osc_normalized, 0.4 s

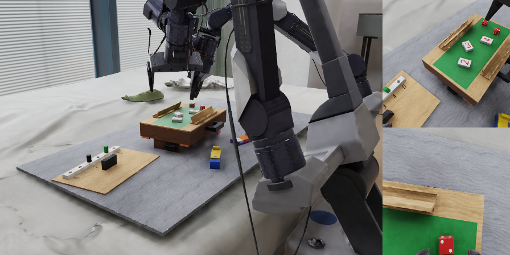R 424 -68 140, 26 7 -96, 26 -97 0, 32. L 294 219 240, 40 -37 -84, -68 -73 0, 95. Camera -256 941 436, 54 -78 -32, -82 -57 0

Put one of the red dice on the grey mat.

[0.030, 0.025, -0.122, 0.004, -0.003, -0.091, 0.34, 0.000, 0.000, 0.000, 0.000, 0.000, 0.000, -1.00]
